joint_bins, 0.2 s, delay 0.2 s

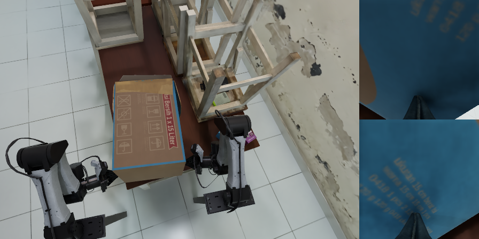R joints -2 147 17 70 -67 -27, 201 -161 108, 22 92 -33, 79 -37 -49, 0. L joints 0 146 17 71 68 26, 202 155 116, 20 -93 -31, -81 -34 48, 0. Camera 46 -36 1065, 37 -14 -92, -18 -98 7

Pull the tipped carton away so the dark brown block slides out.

128 134 132 129 131 123 0 128 132 133 122 126 136 0
